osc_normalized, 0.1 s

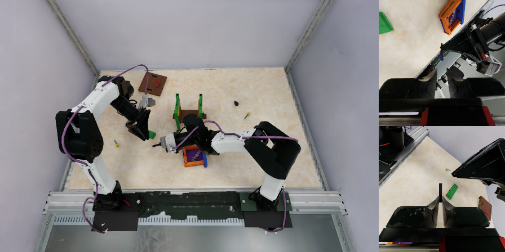R 220 121 112, -8 95 -29, 86 21 47, 7. L 236 181 157, -36 -61 -71, -20 -69 70, 25. Camera -108 -19 862, 48 3 -88, 0 -100 -3

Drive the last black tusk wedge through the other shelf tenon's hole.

[0.001, -0.031, 0.019, 0.037, -0.029, -0.077, 1.00, 0.003, -0.007, 0.007, -0.016, 0.051, 0.041, 0.42]
